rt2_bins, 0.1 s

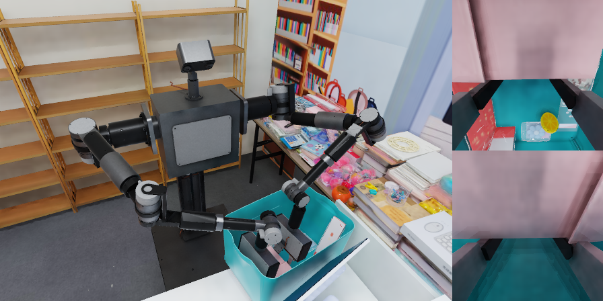R 520 33 65, 3 -17 -99, 99 17 1, 55. L 492 179 66, 1 -16 -99, -98 -17 1, 62. Base. Camera 985 -261 997, -76 32 -56, 39 92 0

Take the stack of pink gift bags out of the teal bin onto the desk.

0 127 128 132 128 129 128 88 127 128 132 128 128 128 63 128 128 128
